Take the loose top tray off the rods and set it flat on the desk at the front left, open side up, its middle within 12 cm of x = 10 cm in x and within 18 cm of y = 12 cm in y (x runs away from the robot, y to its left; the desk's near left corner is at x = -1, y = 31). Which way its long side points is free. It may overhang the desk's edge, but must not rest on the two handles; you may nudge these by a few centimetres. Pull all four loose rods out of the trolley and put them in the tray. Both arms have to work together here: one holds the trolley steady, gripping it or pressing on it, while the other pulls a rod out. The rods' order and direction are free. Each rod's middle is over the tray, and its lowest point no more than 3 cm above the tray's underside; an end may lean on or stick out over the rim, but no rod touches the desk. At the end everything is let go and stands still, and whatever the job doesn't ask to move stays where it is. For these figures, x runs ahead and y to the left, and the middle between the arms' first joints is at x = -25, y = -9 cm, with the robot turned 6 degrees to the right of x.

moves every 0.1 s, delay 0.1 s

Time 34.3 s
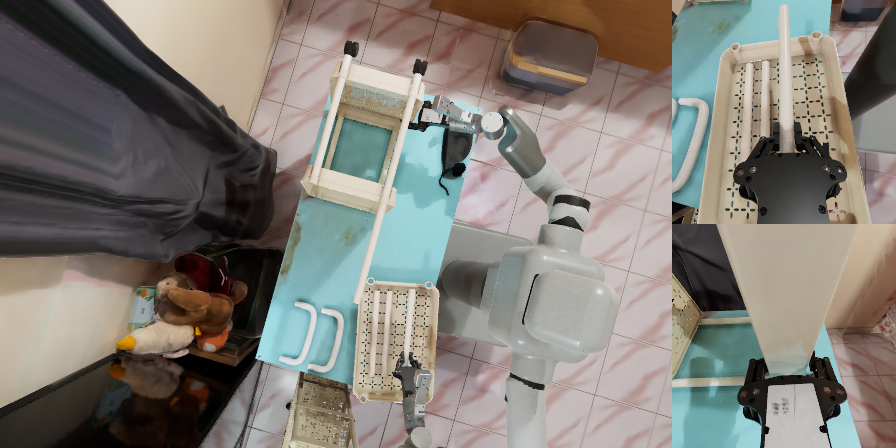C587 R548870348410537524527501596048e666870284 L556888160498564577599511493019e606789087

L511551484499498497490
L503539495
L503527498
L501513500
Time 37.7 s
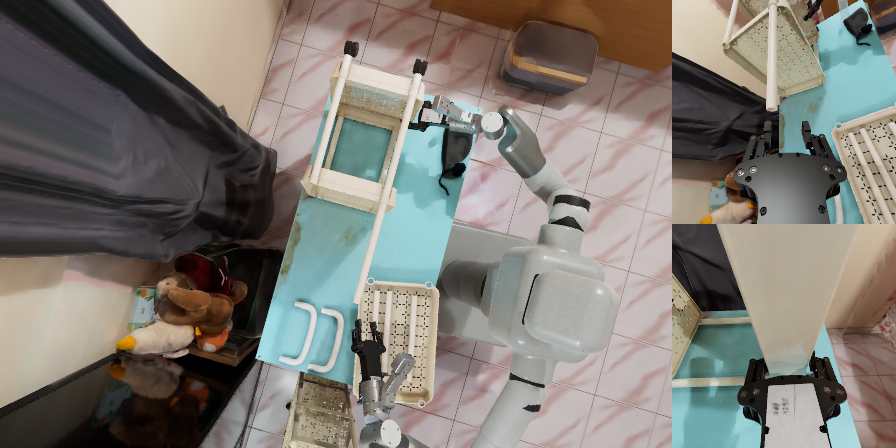C587 R548870348410537524527501596048e666870284 L515806203489545589581556481041e575815098

L514488567502503503500
L518496564501503502500
L517500548
L514499534
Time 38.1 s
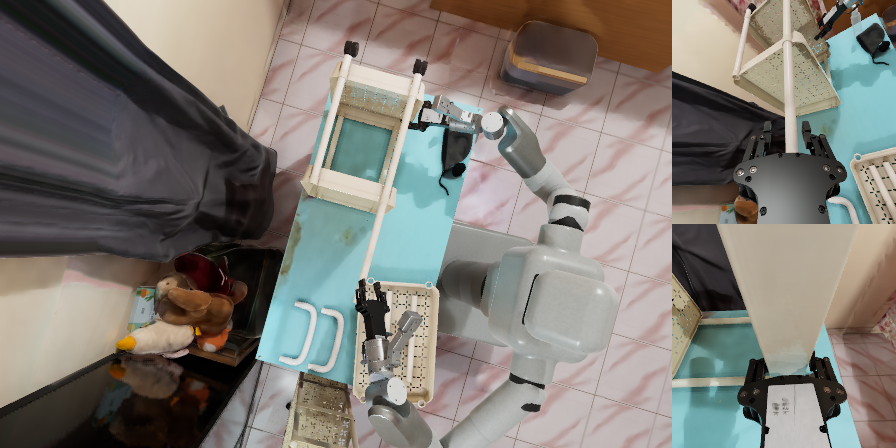C587 R548870348410537524527501596048e666870284 L520804228491543590579558480041e562818110

L506499516
L504499506
hold
hold
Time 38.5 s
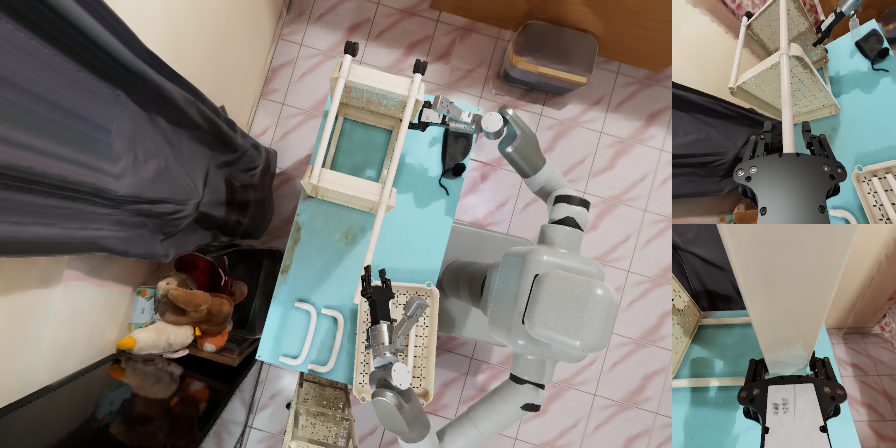C587 R548870348410537524527501596048e666870284 L522804232491543590578559480041e558819114

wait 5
L500505509
L499510518500499500500
L499516527499499499490
L499520531499499499490
L497518524500500499490
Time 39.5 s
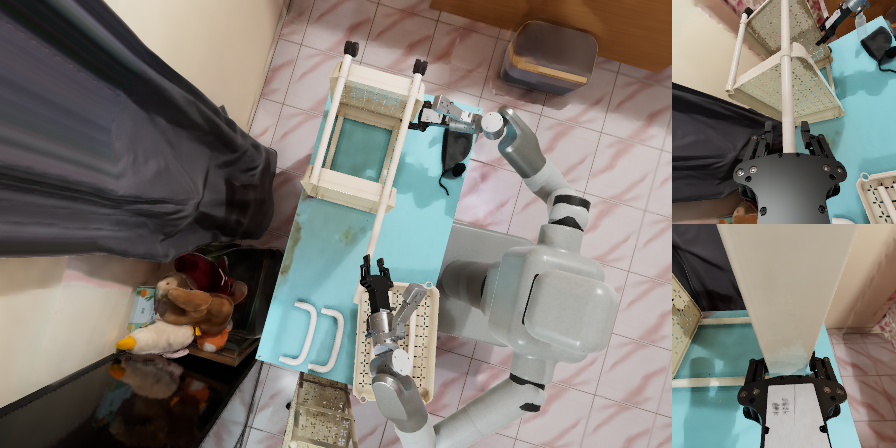C587 R548870348410537524527501596048e666870284 L521809241489543589578559481033e556820118

L495515515500501499495
L495509506500500499476
L499503502500500499478
L499501500500500500487
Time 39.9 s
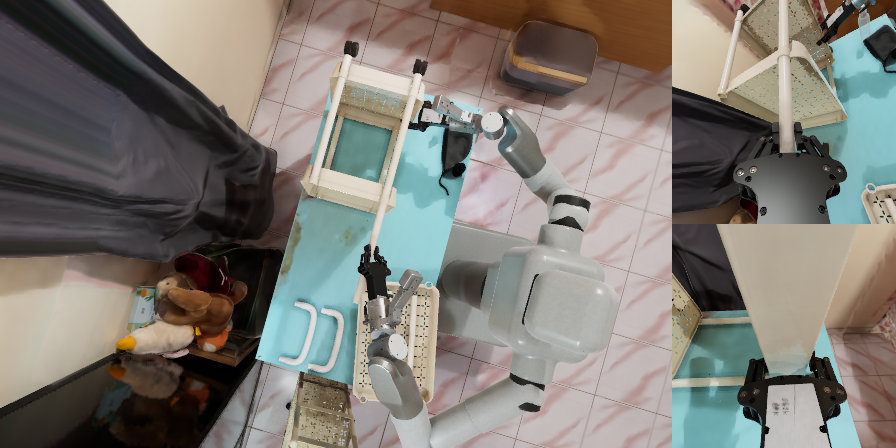C587 R548870348410537524527501596048e666870284 L520813245490543590579559481018e554822122

L499501500500500500490
L499501500500500500490
L499501500500499500490
L497501491
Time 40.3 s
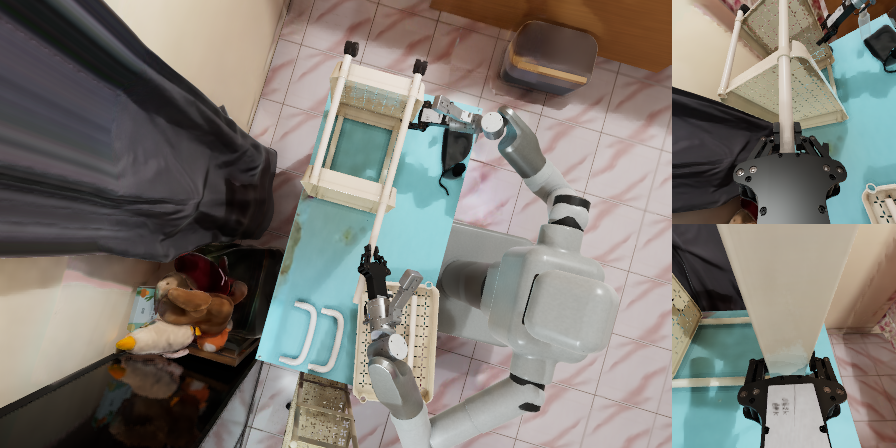C587 R548870348410537524527501596048e666870284 L520813245490543590579559481018e554822121

L495501482
L493501473
L493500470e513504483
L493500472e513505485
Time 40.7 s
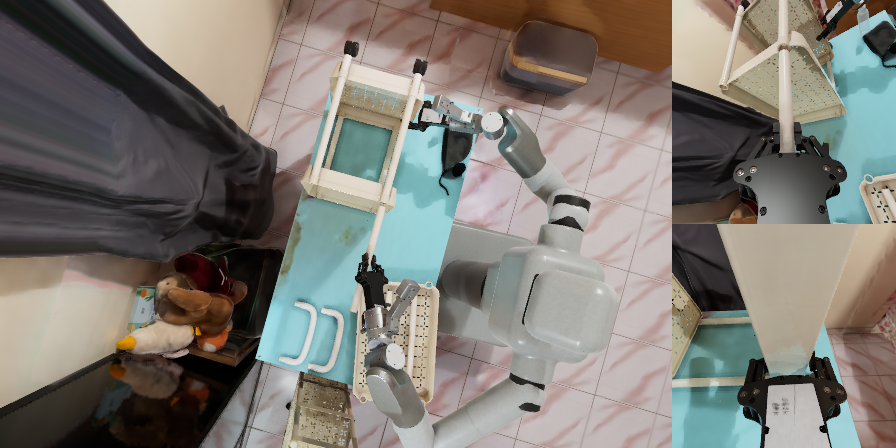C587 R548870348410537524527501596048e666870284 L518813236490544589579559481018e557822116

L493500475
L496500485
L497500493
hold
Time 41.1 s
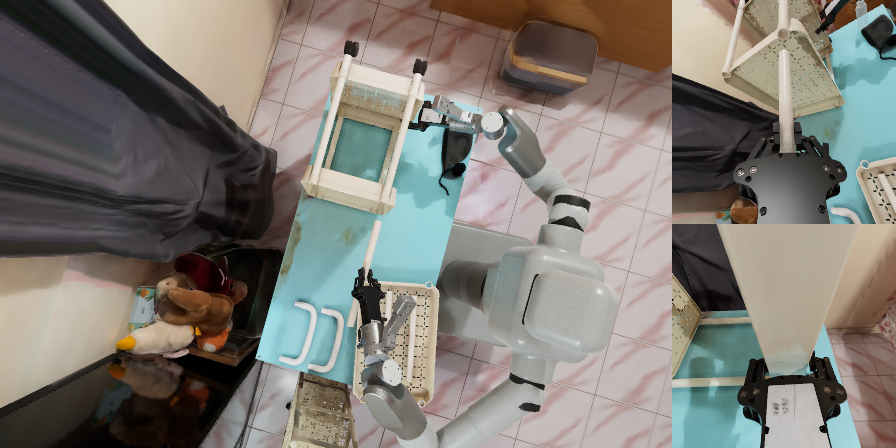C587 R548870348410537524527501596048e666870284 L516813230489543589579559481018e561823112

hold
hold
R500500500500500500523 L504507493500500498490
R500500500500500500523 L508516487500499496490
R500500500500500500520 L513532477499498494490
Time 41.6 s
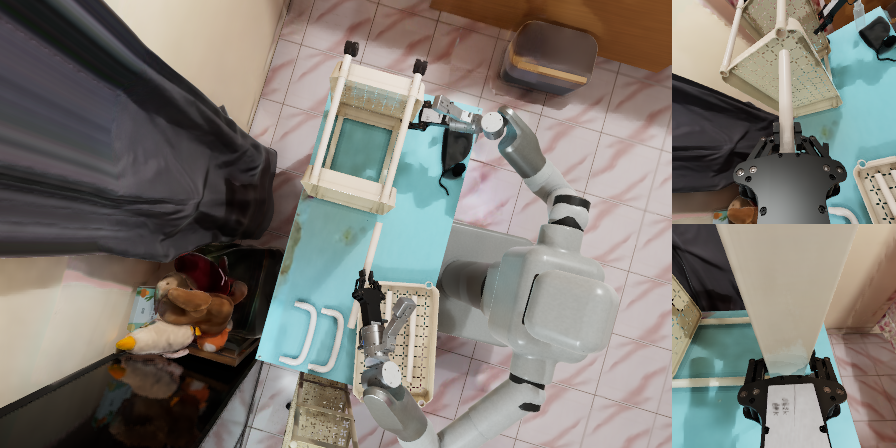C587 R548869348410537525527501596064e666870284 L518816228490543590580556482018e565823108

R499500499500500500505 L519542470498497492490
L522551464498496490490
L524554461498497489490
R508495496 L524558459497496488490
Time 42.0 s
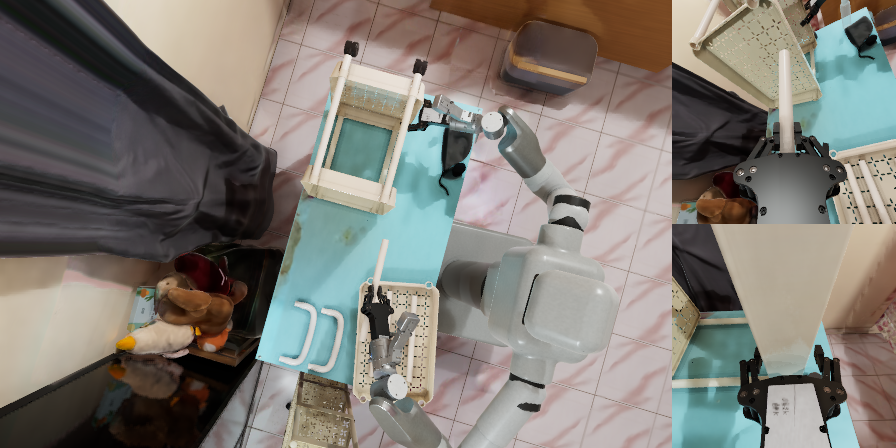C587 R548869349411537525527500596069e667870284 L526834215492545589588546484018e580819097

R517490494 L524558459496496488490
R526486493 L526558459496496488490
R531484492 L526558460497496488490
R529485493 L527558459497496488490
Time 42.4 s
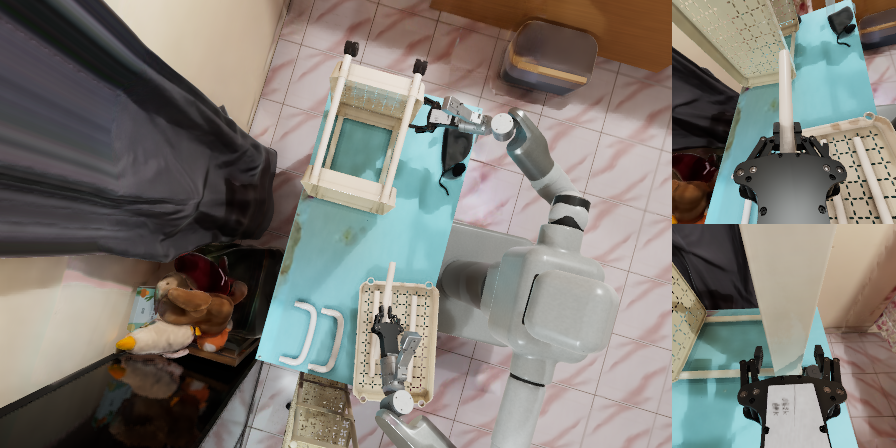C587 R557864345410537525527501596069e671869281 L535855199495548587594532488018e594806088

R525487495 L526558459497496488490
R514494497 L525557458497496488490
R505498499 L525557459497496488490
L521557463497496489490
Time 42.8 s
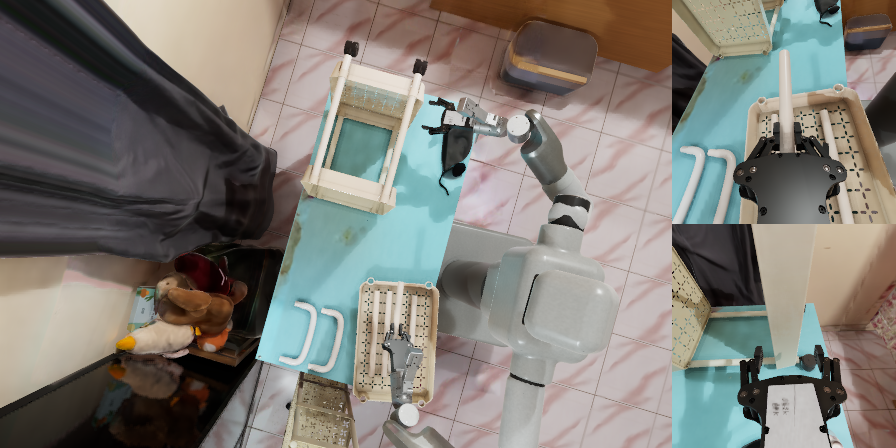C587 R563861344411537525527500596069e676867278 L545877183498551586598517492018e598798087

L518557467498497491490e493513501
L511552479499498495490
L505550488499499497490
L501535497
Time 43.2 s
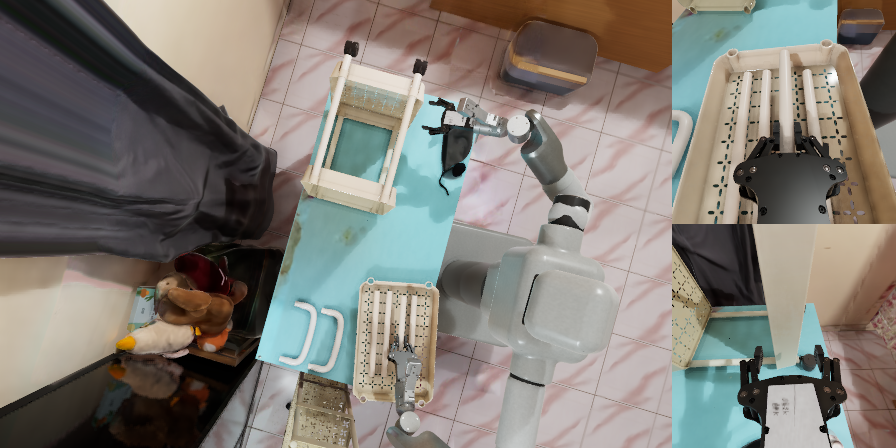C587 R563861344411537525527500596069e676867278 L549898173500554584599509494018e596804088

L501524499
L500511500
L501505500
hold
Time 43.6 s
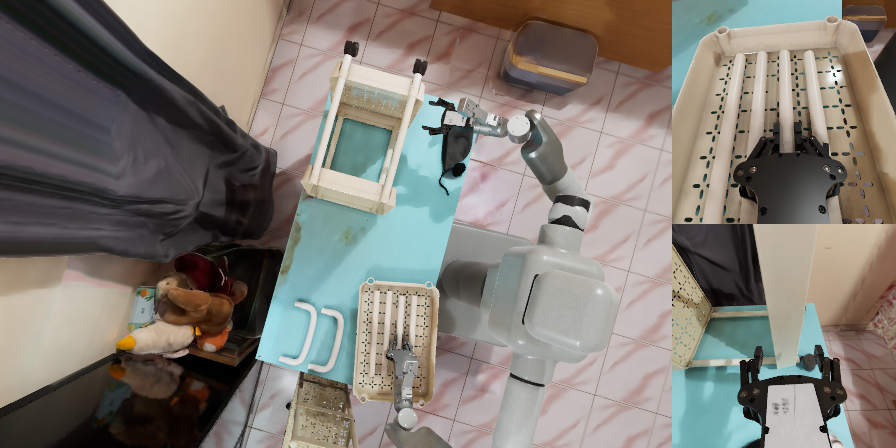C587 R563861344411537525527500596069e676867278 L549904173500553585599508494018e595811088

hold
L501501500500500500514
L501501500500500500512
L501501500500500500509
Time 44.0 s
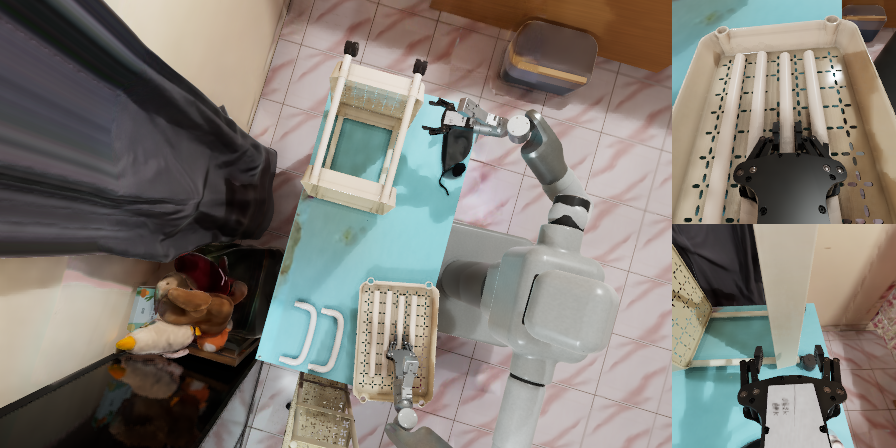C587 R563861344411537525527501596069e676867278 L550904173500553585599509494028e595811088

hold
hold
hold
hold
L499488500
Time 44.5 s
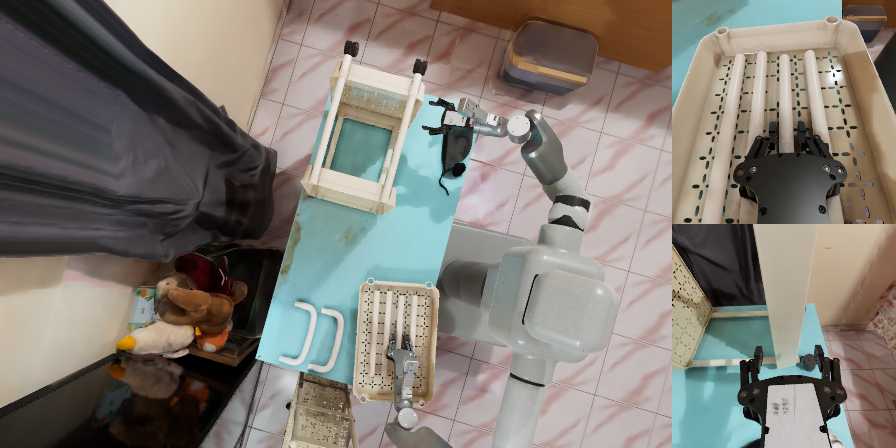C587 R563861344411537525527501596069e676867278 L550904173500553585599509495029e596809088

L497476501
L493457501500500500511
L490444502500500501511
L491451501500501502517
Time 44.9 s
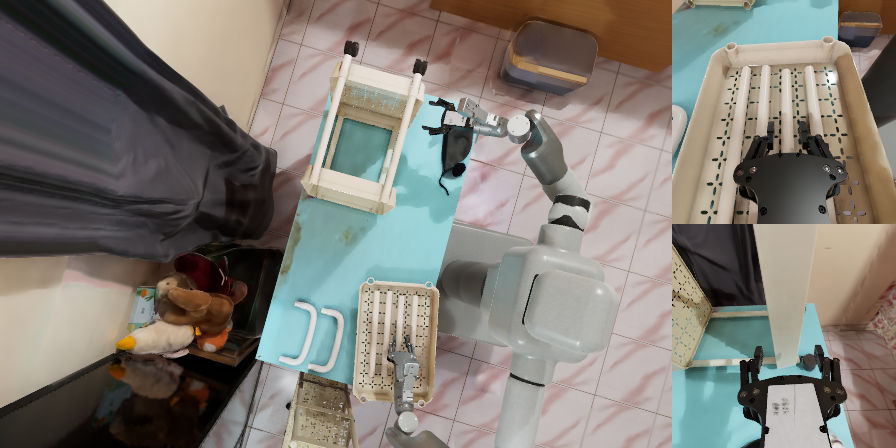C587 R563861344411537525527501596069e676867278 L548890173500553585600507495038e597801088

L494463501500501502512
L497480501500500501507
L498492501
L499497501
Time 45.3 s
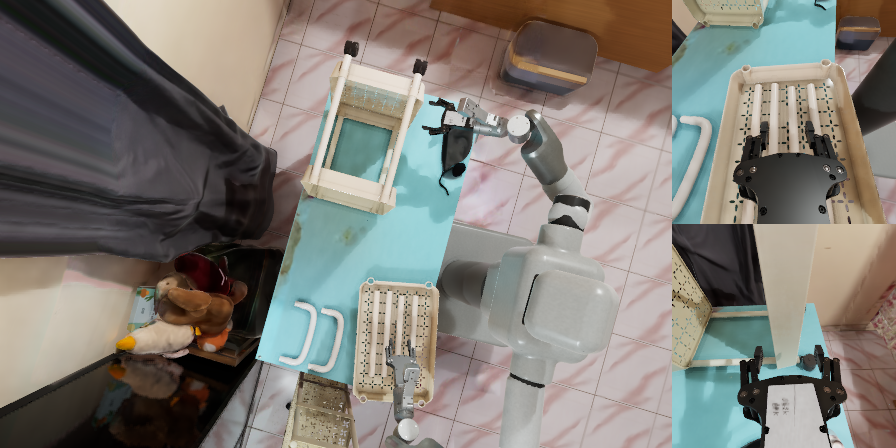C587 R563861344411537525527501596069e676867278 L547882173500553585600508495049e598793088

L499497501
L499497501
L498497501
L499498501
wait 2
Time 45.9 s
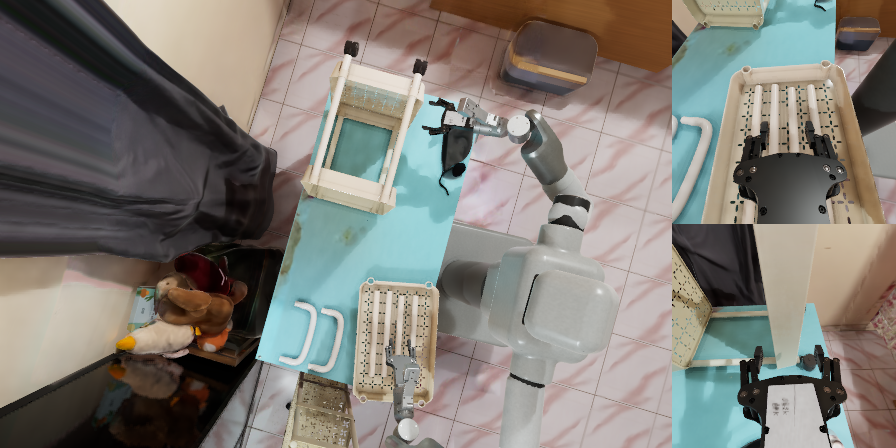C587 R563861344411537525527501596069e676867278 L547881173500553585600508495049e598793088

hold
hold
hold
hold
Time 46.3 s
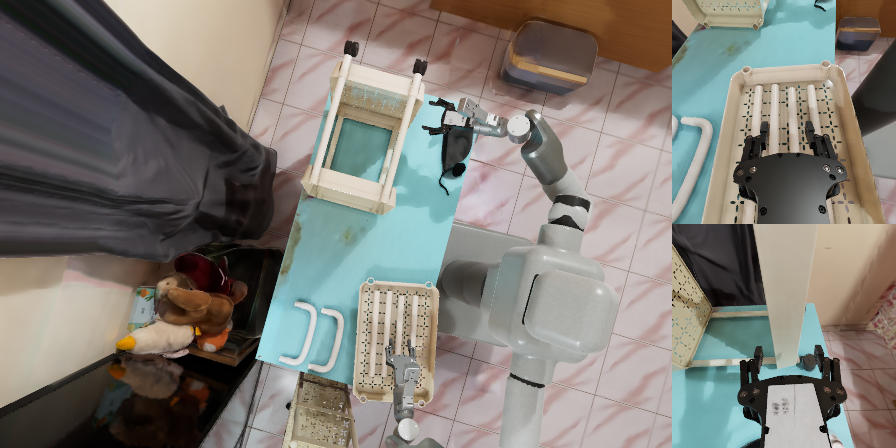C587 R563861344411537525527501596069e676867278 L547881173500553585600508495049e598793088

hold
hold
hold
hold
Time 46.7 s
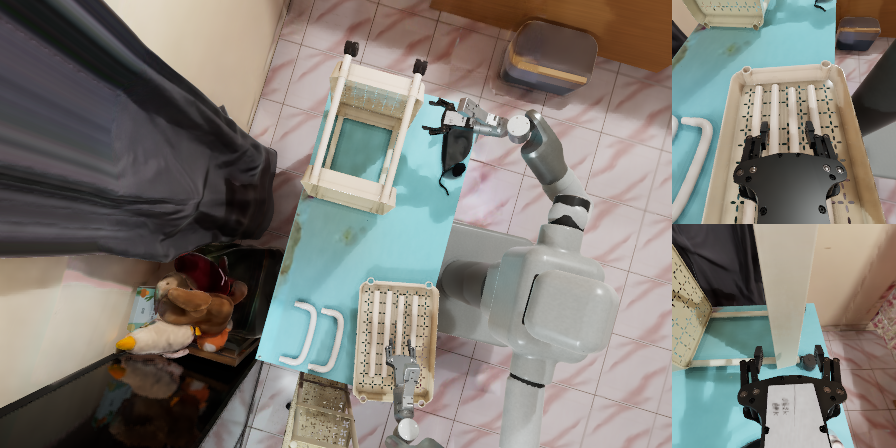C587 R563861344411537525527501596069e676867278 L547881173500553585600508495049e598793088

hold
hold
hold
hold
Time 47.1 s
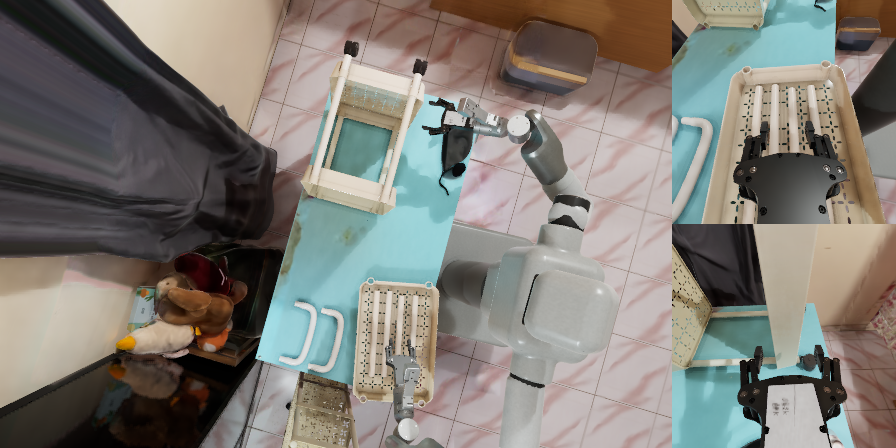C587 R563861344411537525527501596069e676867278 L547881173500553585600508495049e598793088

done
